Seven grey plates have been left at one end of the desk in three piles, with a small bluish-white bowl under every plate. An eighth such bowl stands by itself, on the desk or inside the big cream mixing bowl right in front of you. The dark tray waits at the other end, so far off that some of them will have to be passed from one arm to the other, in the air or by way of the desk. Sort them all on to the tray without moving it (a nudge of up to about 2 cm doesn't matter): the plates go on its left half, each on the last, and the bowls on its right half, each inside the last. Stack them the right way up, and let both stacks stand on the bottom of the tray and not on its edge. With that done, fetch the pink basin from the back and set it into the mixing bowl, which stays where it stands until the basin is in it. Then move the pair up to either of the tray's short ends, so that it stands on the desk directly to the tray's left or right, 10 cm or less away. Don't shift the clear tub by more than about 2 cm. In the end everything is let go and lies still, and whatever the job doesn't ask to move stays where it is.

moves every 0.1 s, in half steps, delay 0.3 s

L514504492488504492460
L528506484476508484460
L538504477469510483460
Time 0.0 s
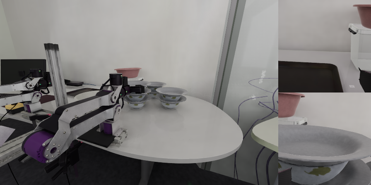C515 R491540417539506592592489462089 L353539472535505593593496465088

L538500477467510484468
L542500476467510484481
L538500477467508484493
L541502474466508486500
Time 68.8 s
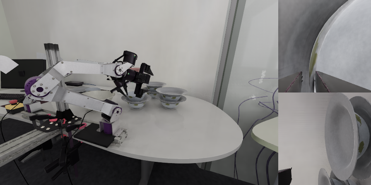C515 R517531407568535564475594476089 L477565449546588511585453521008

L502494504
L499484503
L494474500
L487456499
L484436498
L488418498503500492496
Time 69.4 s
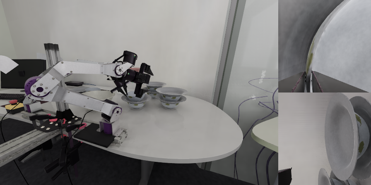C515 R517531407568535564475594476089 L477564449546588511586453521005

L491410499504500490496
L496432502503500492496
L503458503503500492496
L506478504501498493496
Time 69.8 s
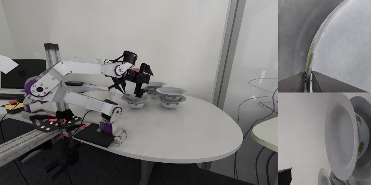C515 R517531407568535564475594476089 L473560448543590510587456522005

L504484505
L506480504502500495496
L508478503503500492496
L505482502502500495496
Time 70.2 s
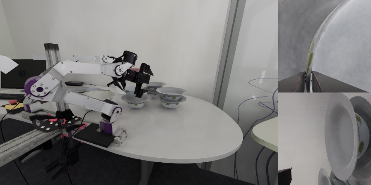C515 R517531407568535564475594476089 L472554448544589510587455521005

L501490502
L501496502
hold
hold
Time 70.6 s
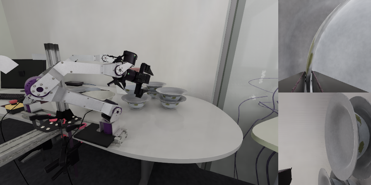C515 R517531407568535564475594476089 L473551448546588511586453521005

hold
hold
hold
hold
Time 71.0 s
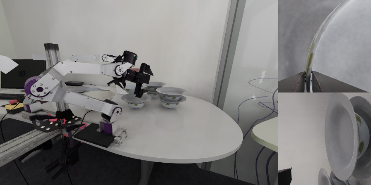C515 R517531407568535564475594476089 L473551448546588511585452521005

hold
L477490516499494498496
L454480530501488497496
L438474543501484497496
L437470551501482493496
L436478549501482493496
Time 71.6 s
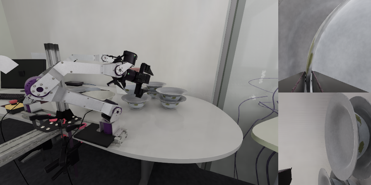C515 R517531407568535564475594476089 L471551449545588511586453522005

L432484546500482496496
L432488546501482497496
L435488547502482495496
L435488547502482495496
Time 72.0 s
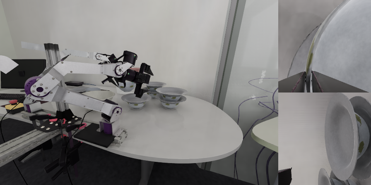C515 R517531407568535564475594476089 L459548457546587517582451530005

L432490546500482496496
L433492548500482496496
L435492547500482496496
L434494545500482496496
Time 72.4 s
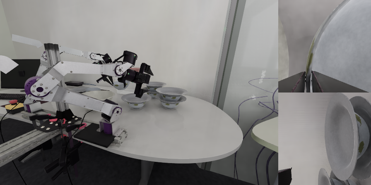C515 R517531407568535564475594476089 L448547465545586522578450537005

L436494544502484495496
L435498542503484497496
L434500543501484497496
L434502543501482497496
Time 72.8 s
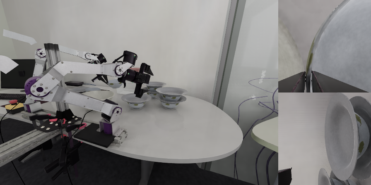C515 R517531407568535564475594476089 L434546474543586528572448546005

L434504545501484497496
L435504542501484497496
L434502545501484497496
L435502542501484497496
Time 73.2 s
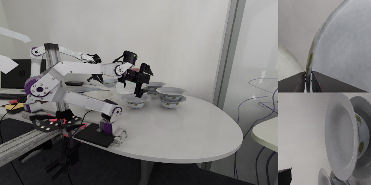C515 R517531407568535564475594476089 L422547482540585533566448554005

L436502544500484496496
L435504542500486496496
L435504542501484497496
L435506542501484497496
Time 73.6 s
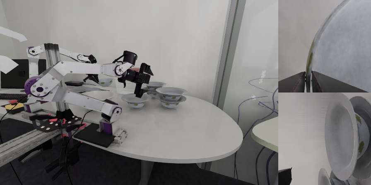C515 R517531407568535564475594476089 L409548491537585538560447560005

L435506542501484497496
L435510542501484497496
L435510542501486497496
L435514542501486497496
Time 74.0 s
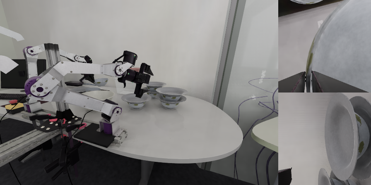C515 R517531407568535564475594476089 L397549498533585541553447566005

L435518541502484499496
L438526539501484497496
L441534536499486498496
L462526523497492499496
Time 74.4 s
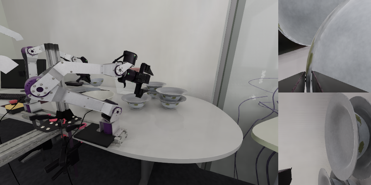C515 R517531407568535564475594476089 L386550505530584545547446570005

L476534515497496499496
L486540513501498497496
L482546510500496500496
L486534504
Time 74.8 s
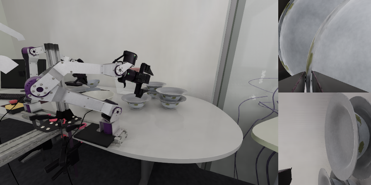C515 R517531407568535564475594476089 L375555512526584548540446574005

L494528502
L499524503
L500526500
L499526498
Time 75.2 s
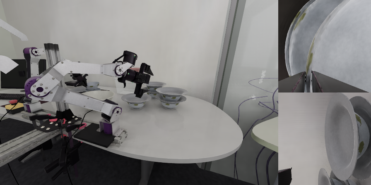C515 R517531407568535564475594476089 L373561513525584548539446575005

L498522501
L498520501
L500520500
L500520500
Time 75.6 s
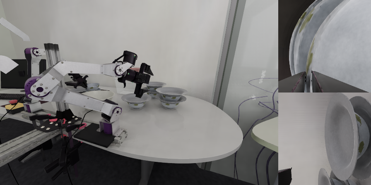C515 R517531407568535564475594476089 L373565513525584548539446574005

L500514500
L500508500499500498524
L500504500499500498524
L497506499497500499517
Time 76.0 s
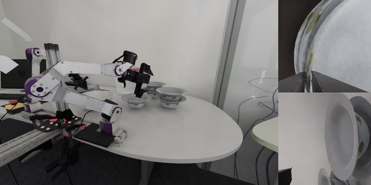C515 R517531407568535564475594476089 L373568514525584548539446574005

L498510494
L497512493
L498512494
L498508494
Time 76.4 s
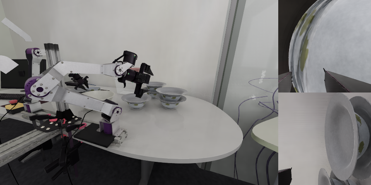C515 R517531407568535564475594476089 L373567515526583550539444573027

L498506496
L499504498
L499504498
hold
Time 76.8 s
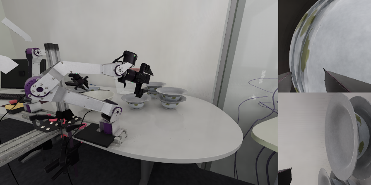C515 R517531407568535564475594476089 L373567514526583549539444574027

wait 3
L494476485
L486452471
L507440469507512497500
L532442473513524495500
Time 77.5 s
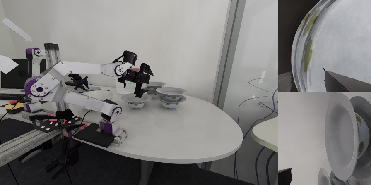C515 R517531407568535564475594476089 L373568514526584548539445574027

L553462476512532493500
L564476477511536491500
L566486481510536492513
L567488485510538492513
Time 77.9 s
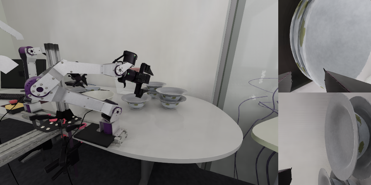C515 R517531407568535564475594476089 L375559508533582548545442568027

L571490488511538489507
L570492490511536489500
L570494490509536490500
L570494490508536488500
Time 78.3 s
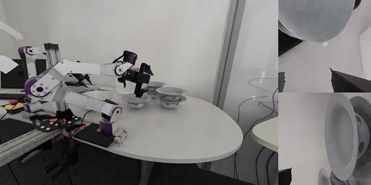C515 R517531407568535564475594476089 L385557504547578542557437553039

L572494489508536488500
L569496488506536489500
L571496488505536487500
L571496488505536487500
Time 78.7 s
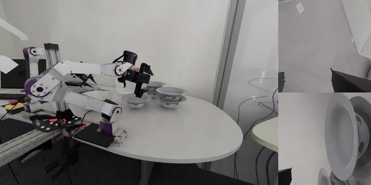C515 R517531407568535564475594476089 L398556502563571532562430534039

L572498485505536487500
L572498485503536486500
L574498484501538487500
L572500485501536487500
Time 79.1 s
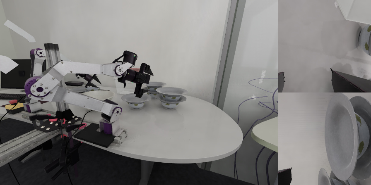C515 R517531407568535564475594476089 L412555498576563515562423513039

L575500482499536487500
L575502482498536490500
L577500481497536488500
L578500478497536488500
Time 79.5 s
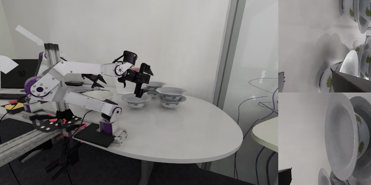C515 R517531407568535564475594476089 L426554495584555495555416497039

L575504473495534489500
L576504470495532489500
L572508465495530489500
L571508462495528489500
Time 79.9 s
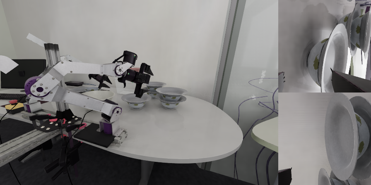C515 R517531407568535564475594476089 L437554491584548476546412487039

L546508474498518494500
L539508475498514496500
L539506473496512495500
L541504470497514493500
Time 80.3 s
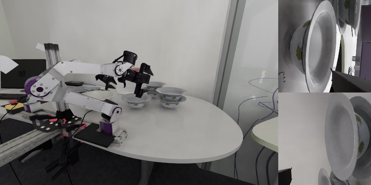C515 R517531407568535564475594476089 L451554484580540456535408481039

L527506478498510496500
L521508483
L521506483499504498500
L521504483
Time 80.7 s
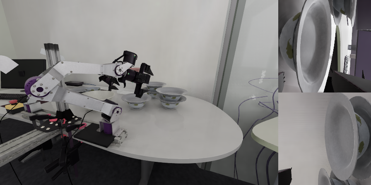C515 R517531407568535564475594476089 L457555480578536449530407480039

L519506483499504498500
L518504486499504498500
L517502489
L518502486501504497500
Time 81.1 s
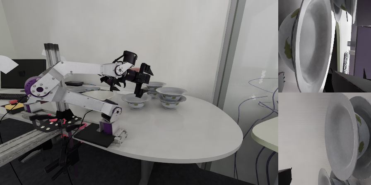C515 R517531407568535564475594476089 L460556478577535447529406480039

L516500487
L513498490
L508498494
L505496496
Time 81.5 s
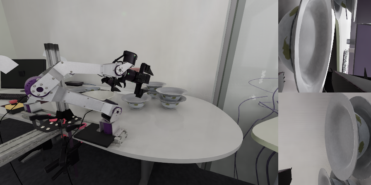C515 R517531407568535564475594476089 L462558476576535445529406481039

L505496496
L505496496
L505496496
L503498497
hold
